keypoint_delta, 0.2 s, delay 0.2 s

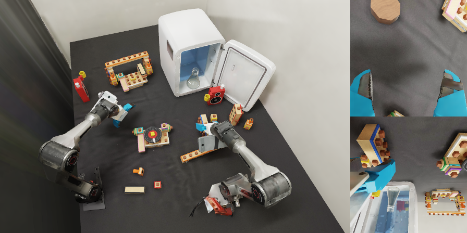R 174 952 517, -9 86 49, -98 0 -18, 68. L -250 954 572, -2 88 47, 61 -36 71, 119. Camera 1030, 1 86 51, 100 -1 0

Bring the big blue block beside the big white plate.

R500507502504500499495500497 L500500500503499503497502497
